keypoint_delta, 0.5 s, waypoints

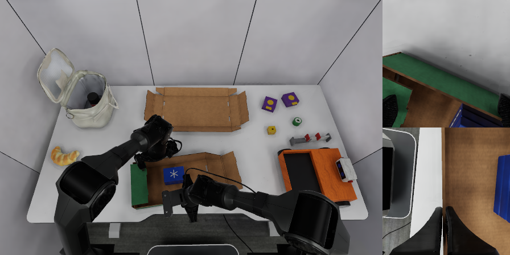R -21 806 165, -24 97 8, -15 -12 98, 3. L -126 792 302, -17 98 -8, 84 18 52, 99. Camera 856, 0 87 49, 100 0 0

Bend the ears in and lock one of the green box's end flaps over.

R506519490515503493516506484 L503504500495504492487490493
